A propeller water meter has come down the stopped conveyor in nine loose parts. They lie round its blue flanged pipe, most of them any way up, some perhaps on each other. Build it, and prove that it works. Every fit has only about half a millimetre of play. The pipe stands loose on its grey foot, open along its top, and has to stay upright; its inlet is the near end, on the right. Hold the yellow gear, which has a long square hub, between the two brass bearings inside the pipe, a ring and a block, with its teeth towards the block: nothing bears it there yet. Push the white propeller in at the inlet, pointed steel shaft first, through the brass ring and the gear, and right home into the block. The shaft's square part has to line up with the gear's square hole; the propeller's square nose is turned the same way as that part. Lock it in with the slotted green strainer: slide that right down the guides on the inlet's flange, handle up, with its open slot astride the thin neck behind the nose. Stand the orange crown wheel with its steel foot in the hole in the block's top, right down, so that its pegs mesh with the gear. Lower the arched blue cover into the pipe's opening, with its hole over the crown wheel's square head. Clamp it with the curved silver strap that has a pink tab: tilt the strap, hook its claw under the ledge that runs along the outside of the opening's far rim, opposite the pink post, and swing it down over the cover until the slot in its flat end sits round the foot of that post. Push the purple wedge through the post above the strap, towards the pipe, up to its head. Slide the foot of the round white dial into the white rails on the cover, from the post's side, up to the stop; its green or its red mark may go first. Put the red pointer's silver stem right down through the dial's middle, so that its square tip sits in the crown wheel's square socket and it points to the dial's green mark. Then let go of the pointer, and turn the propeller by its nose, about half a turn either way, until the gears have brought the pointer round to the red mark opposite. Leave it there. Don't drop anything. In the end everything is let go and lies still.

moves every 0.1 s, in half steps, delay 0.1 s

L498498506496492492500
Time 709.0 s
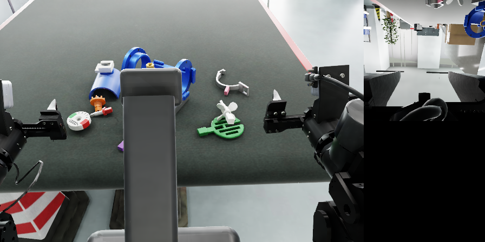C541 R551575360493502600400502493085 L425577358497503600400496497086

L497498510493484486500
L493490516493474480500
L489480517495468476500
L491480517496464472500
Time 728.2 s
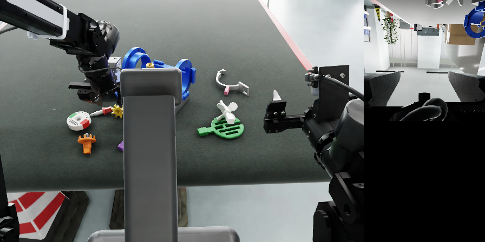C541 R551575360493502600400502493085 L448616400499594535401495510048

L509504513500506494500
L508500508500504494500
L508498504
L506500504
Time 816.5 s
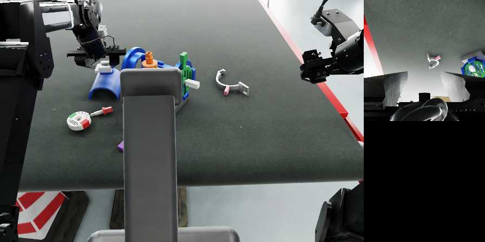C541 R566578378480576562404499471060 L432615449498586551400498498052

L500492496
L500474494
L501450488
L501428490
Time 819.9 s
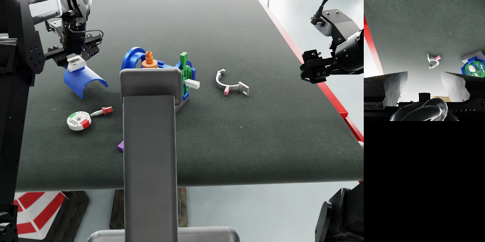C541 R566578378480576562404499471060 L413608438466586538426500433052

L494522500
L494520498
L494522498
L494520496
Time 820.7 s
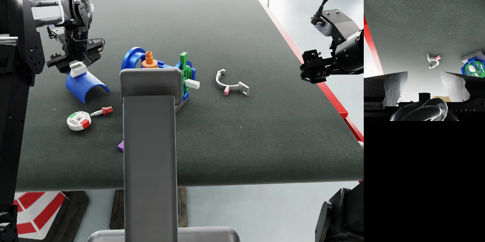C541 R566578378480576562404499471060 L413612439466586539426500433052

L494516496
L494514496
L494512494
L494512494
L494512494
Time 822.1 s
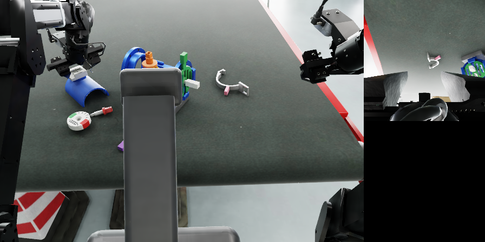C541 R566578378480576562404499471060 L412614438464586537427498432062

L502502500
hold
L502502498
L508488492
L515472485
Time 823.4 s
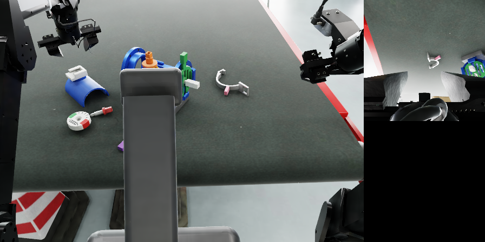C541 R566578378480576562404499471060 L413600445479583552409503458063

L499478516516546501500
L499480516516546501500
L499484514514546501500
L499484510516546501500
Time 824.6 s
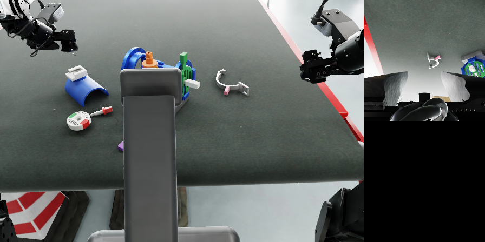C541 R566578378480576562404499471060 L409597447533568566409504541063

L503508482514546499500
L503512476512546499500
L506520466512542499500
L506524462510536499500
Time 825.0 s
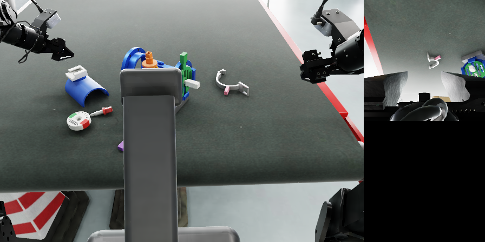C541 R566578378480576562404499471060 L409600444547564561420501560063

L506522464508530498500
L507510478508520496500
L515514489504514496500
L518514497504510496500
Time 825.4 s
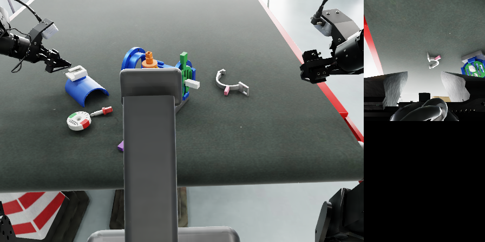C541 R566578378480576562404499471060 L409604439553563557428499569063

L518514499504510496500
L518512499504508496500
L516512499502508496500
L516510499502506496500
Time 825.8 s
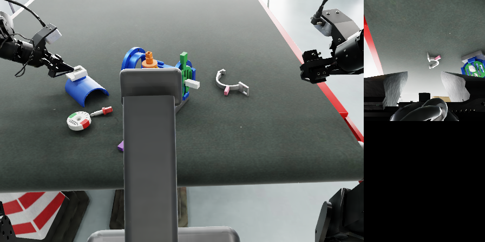C541 R566578378480576562404499471060 L411607439555562555430499571063

L516510499502506496500
L514506499504506496500
L512500501504506496500
L510498499502504494500
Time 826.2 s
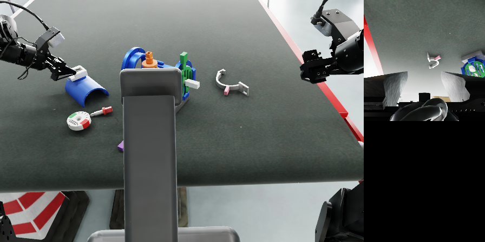C541 R566578378480576562404499471060 L412609439556562555431498572063

L508496498502504494500
L508496500502504496500
L508496498
L506498498
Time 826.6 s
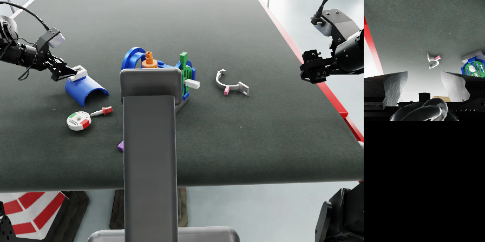C541 R566578378480576562404499471060 L412609439557561555432498573063

L504498500
hold
hold
hold
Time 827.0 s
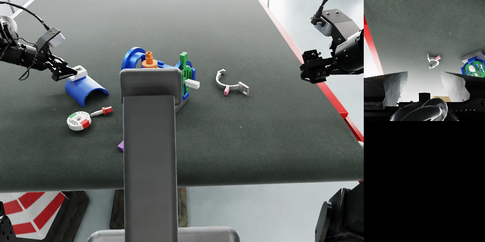C541 R566578378480576562404499471060 L413609439558561555432499573063

hold
L510508507
L517518513
L519522517
L513518517
L505512514
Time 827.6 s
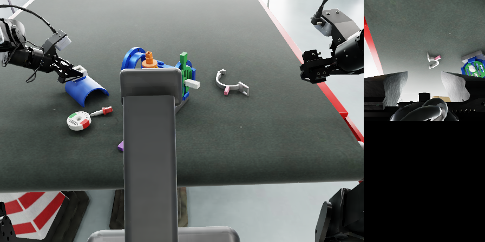C541 R566578378480576562404499471060 L417612441559560554433499575063

L503510512
L501508510
L499508510
L498506508500496502460
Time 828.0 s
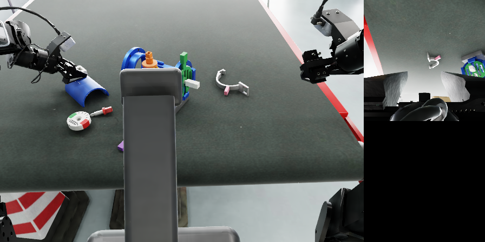C541 R566578378480576562404499471060 L418613443559560554433499575063

L496504504500496502460
L496504502498496502460
L496504500498498502460
L496504500498498502460
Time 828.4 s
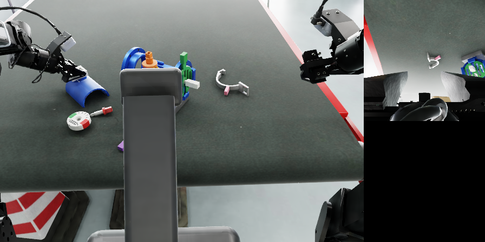C541 R566578378480576562404499471060 L418613443559560555433498574044

L496504500498498502460
L494488498
L492472496
L487452489
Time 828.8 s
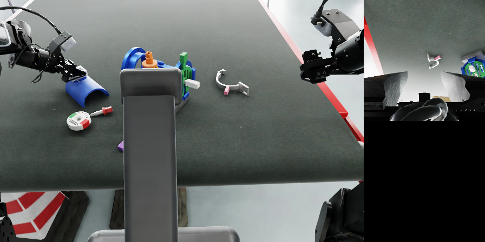C541 R566578378480576562404499471060 L418613442558562553432500573044

L483430487
L486440493
L494464500506502498490
L502484502
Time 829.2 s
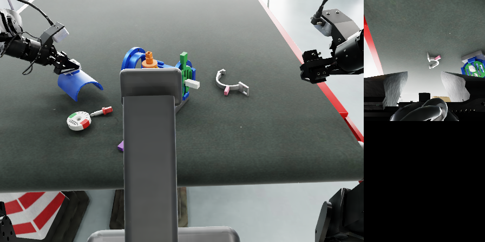C541 R566578378480576562404499471060 L415606441557562554431500573044

L504486502
L504486502
L504488502
L504488502
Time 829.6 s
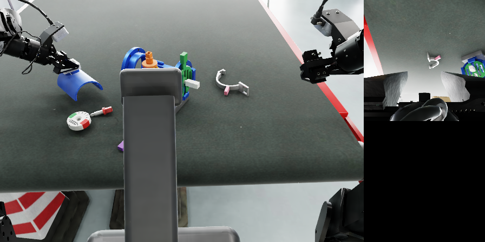C541 R566578378480576562404499471060 L415606441557562554432500573044

L502490502
L500492502
L498494502
L498494502
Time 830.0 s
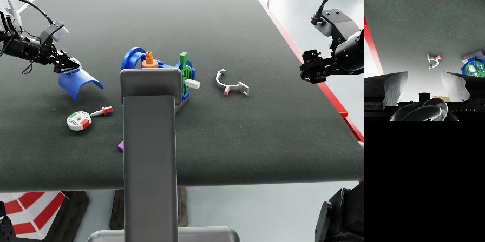C541 R566578378480576562404499471060 L416605441558561554432500573044

L500496502
hold
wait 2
L500468500498498502490
L500436502496496504490
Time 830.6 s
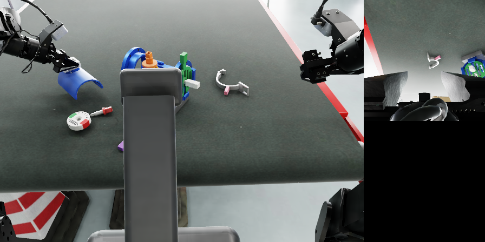C541 R566578378480576562404499471060 L415603441558561554432499573044

L516406501496492508490
L532398498491488510490
L554404493492484508490
L567416488490482505490
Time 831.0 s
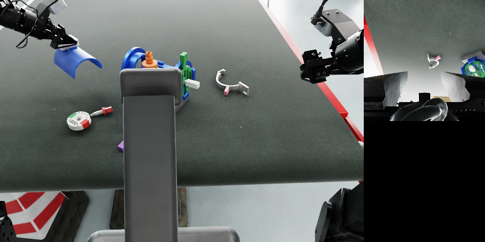C541 R566578378480576562404499471060 L423580442552564557428496570044

L579432487494480504490
L585446485496478504490
L579462489500480502490
L569476492502482500490
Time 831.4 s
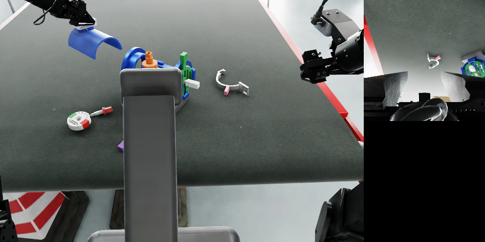C541 R566578378480576562404499471060 L439570438547565559423497564044

L559486491502482500490
L530492498502484502490
L536492498504486500490
L546498495504486500490
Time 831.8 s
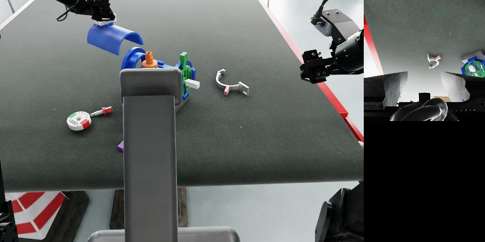C541 R566578378480576562404499471060 L450568435543565563419498558044

L563498492506484498490
L544494497506488498490
L538498500506488498490
L540506496506484498490
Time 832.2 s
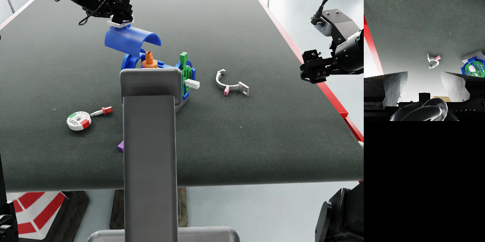C541 R566578378480576562404499471060 L460568433542563565417499555044

L558510493506486498490
L544502499508490498490
L526506504508488498490
L516512505506486500490
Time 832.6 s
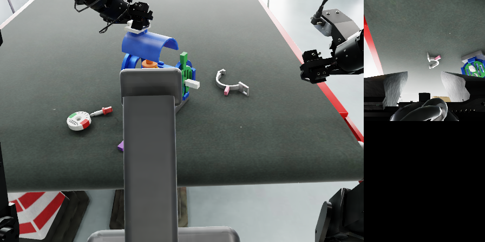C541 R566578378480576562404499471060 L470571430541561567415499552044

L522514503506490500490
L522510503506492498490
L510504507506492500490
L497504510506492500490
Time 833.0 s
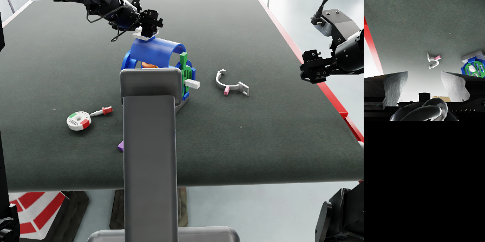C541 R566578378480576562404499471060 L476575429540561568414500551044

L493508510506492502490
L491510510504492502490
L491510510504494502490
L491512510504494502490
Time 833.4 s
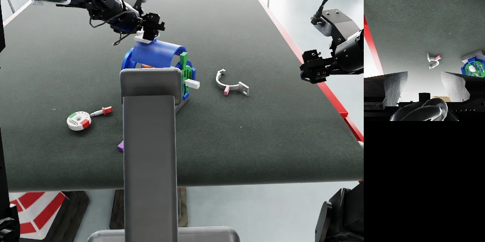C541 R566578378480576562404499471060 L476576429540560569413500550044

L494516508504494502490
L493510510504494502490
L493504510504494502490
L492504508504494502490
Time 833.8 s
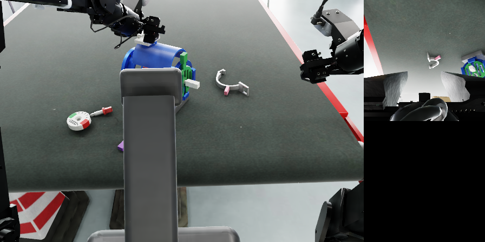C541 R566578378480576562404499471060 L476578429540560570413500550044

L492502508504494502490
L492502508502494502490
L492500508502494504490
L494500506
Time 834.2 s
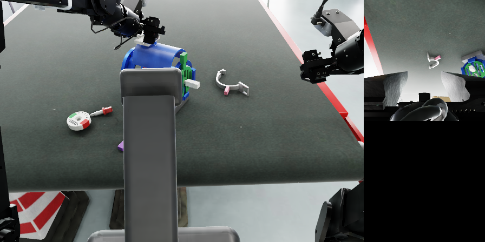C541 R566578378480576562404499471060 L475578430538560571412499548044

L498500504
hold
hold
hold
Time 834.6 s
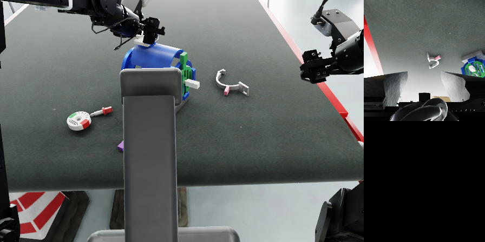C541 R566578378480576562404499471060 L475578430537560571412498547044

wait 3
L500506500
L500512498
L500518496
L498522494
L498520496
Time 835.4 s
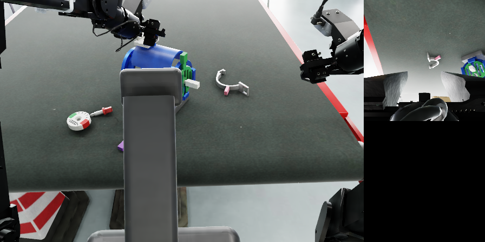C541 R566578378480576562404499471060 L475581430537559571412498547044

L498518498
L500518498
L498518498
L498520496
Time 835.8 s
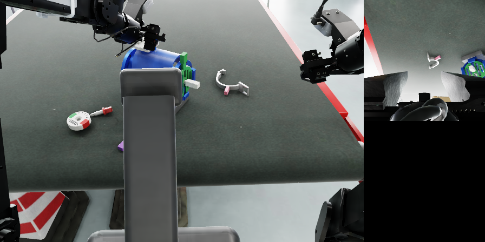C541 R566578378480576562404499471060 L475583430537559572412498547044

L498518496
L498518498
L498520498
L498522496
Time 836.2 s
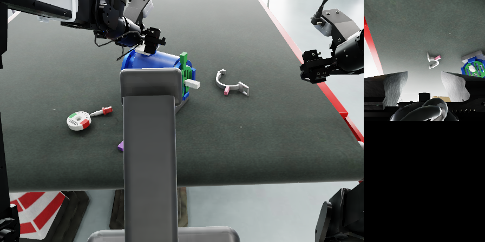C541 R566578378480576562404499471060 L475586429537559572412498547044

L498520494
L498518494
L498518494
L500518496
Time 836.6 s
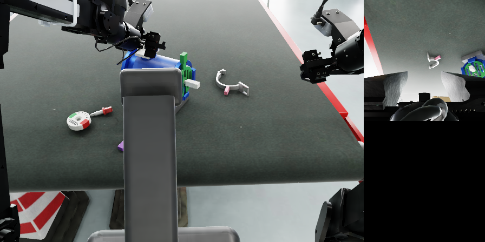C541 R566578378480576562404499471060 L475587430537558573412498547044

L500518496
L500520498
L500518498
L500518498
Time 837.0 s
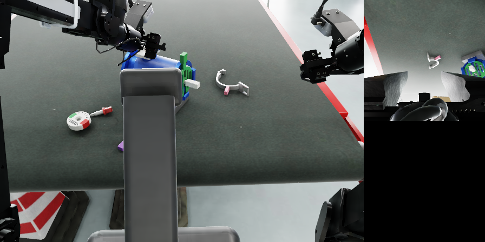C541 R566578378480576562404499471060 L475588430538558572412497548044

L500516498
L500516498
L498516498
L500508496
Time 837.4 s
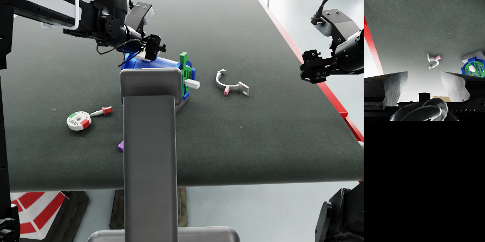C541 R566578378480576562404499471060 L475589430537559572412498547044

L500508496
L500508496
L500506498
L500506498
L498506496
L500506496
L500506498
L500506498
L500506498
L500504498
L500504498
L500504498
L500504498
L500504498
L500504498
L500504498
L500504498
hold
L500502500500500500514
L500500500500500500512
L500498500500500500510
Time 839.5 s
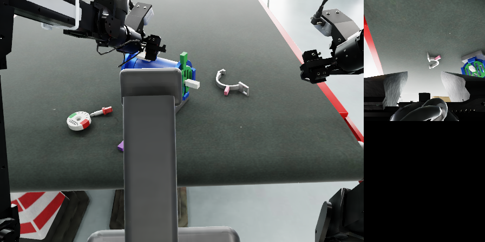C541 R566578378480576562404499471060 L475592429537561570412498548054

L498482508506500498500
R487518521504510498500 L490470497506500498500
R474534541510518497500 L483460485506500498500
R484524535510516497500 L485462487506500498500
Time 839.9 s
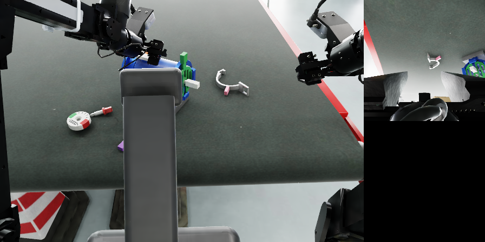C541 R563583380483575563403500474060 L474591426536562570412498548055

R490520541512520497470 L477454483506498496500
R481530549512522497470 L468448470506498496500
R473540552514524497482 L464442464506498496500
R477536557516526497500 L458444463506498498500
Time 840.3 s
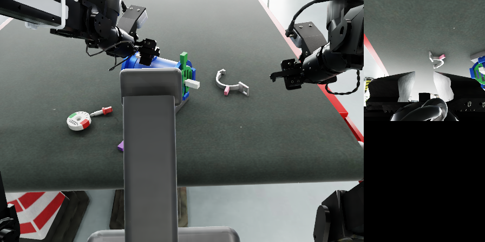C541 R557590389493571570401504486031 L468586418535563570411498546055

R479534559518528497500 L450452459504496500500
R479534557518528497500 L442454457504496500500
R490518537512520497500 L463460476506498498500
R490518539512520497500 L459464480506498498505
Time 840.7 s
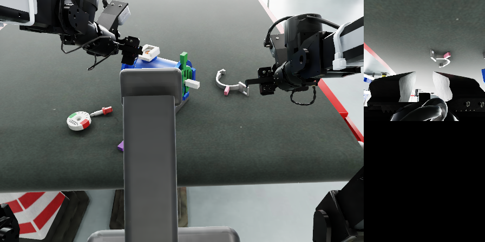C541 R553597396502566575400507497030 L460582411532564569410498544055

R481528547514522497500 L448466473504496500505
R475538553516524497500 L432460468504494502500
R488516539514520499500 L455464483506496500500
R488514539514520497500 L457470481504498500500
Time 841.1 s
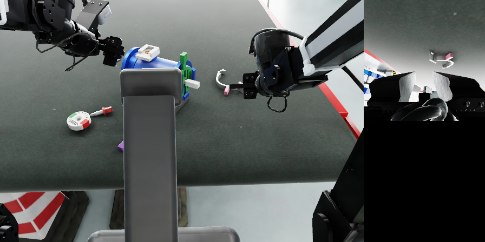C541 R548604404513561578401509510030 L450580404529567569409497541059

R481524547516522497500 L448470473502496500500
R473538551516524497500 L432466466502494500500
R486520535512520499500 L457470479
R490516533512520497500 L459474476504498500500
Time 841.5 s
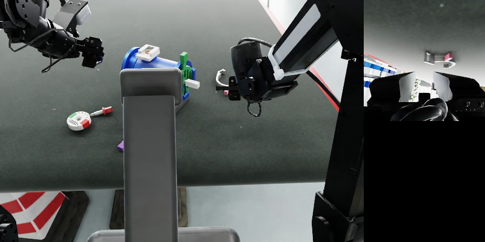C541 R543610412523555580403510521030 L440579398526569567408497538059

R486524541514522497500 L450472467504496500500
R477538543512522497500 L436468460502494502500
R488524527510516499500 L459472476
R492520528508514498500 L464478472504498500500
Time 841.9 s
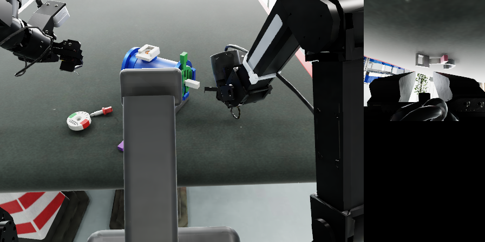C541 R538616418530551581405510529030 L432578392522572566406497535059

R492524538506512498500 L454478461504496500500
R486532539506512498500 L441474454502492500500
R491524523504508498500 L462476472
R500510508502506498500 L466480468504498500500
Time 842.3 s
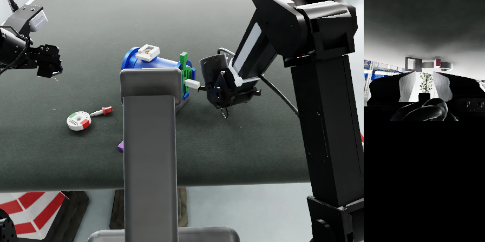C541 R535620424534548581406509534030 L423577384519574565405497531059

R506502500 L464482462504496500500
R508502498 L460480462504494500500
R508504498 L470482470504496500500
R508504498 L479482481
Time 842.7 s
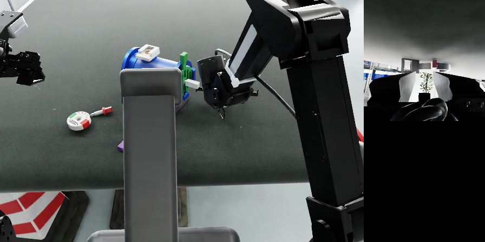C541 R535620425535548581407509535030 L416578376516576563404498527059

R506504498 L483488491506498500500
L482492499506496498500
L484492501504496498500
L486490503506496500500
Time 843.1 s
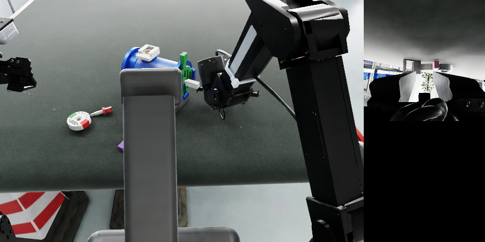C541 R536620425536547580407510536030 L413580374516577561403499525059

L486490503506498500500
L484490503508496500500
L484488505508496500500
L488486505508498500500
